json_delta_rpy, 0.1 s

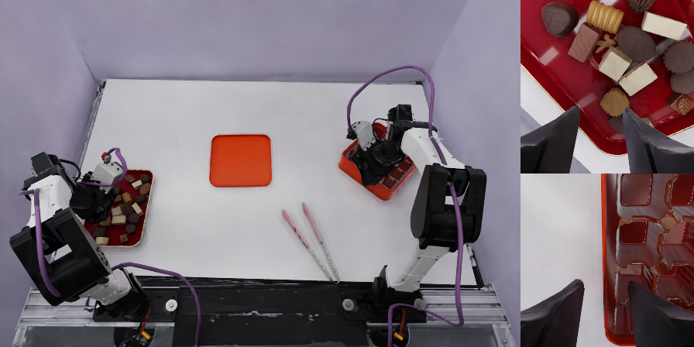R 340 -312 61, 25 28 -93, 70 -71 -3, 41. L 237 427 62, 39 -18 -90, -60 -79 -10, 40. Camera -186 -1 951, 52 0 -86, -1 -100 0

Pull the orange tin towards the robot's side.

{"left": {"position": {"x": 0.0, "y": 0.7, "z": 0.3}, "rotation": {"roll": -0.2, "pitch": -0.1, "yaw": 0.1}, "grip": 0.45}}
